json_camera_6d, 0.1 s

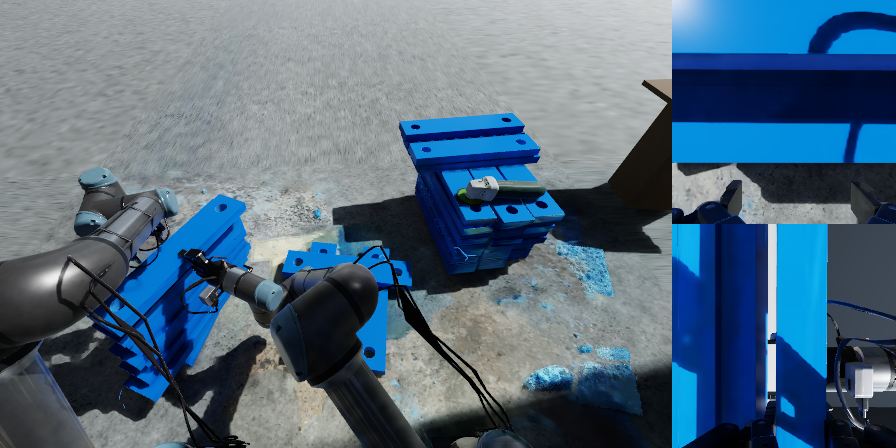R -445 100 941, -89 -31 33, -3 -68 -73, 35. L -604 94 1039, 3 68 73, -45 66 -60, 87. Camera 1117, -2 -68 -73
{"right": {"position": [-0.445, 0.100, 0.941], "rotation": [-0.452, 0.658, -0.602, -0.028, -0.685, -0.728], "gripper": 0.035}, "left": {"position": [-0.604, 0.094, 1.039], "rotation": [0.891, 0.314, -0.327, -0.453, 0.660, -0.600], "gripper": 0.087}}

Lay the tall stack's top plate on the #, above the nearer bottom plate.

{"right": {"position": [-0.383, 0.118, 0.915], "rotation": [-0.455, 0.659, -0.599, -0.025, -0.682, -0.731], "gripper": 0.000}, "left": {"position": [-0.604, 0.094, 1.039], "rotation": [0.891, 0.314, -0.327, -0.453, 0.660, -0.600], "gripper": 0.088}}
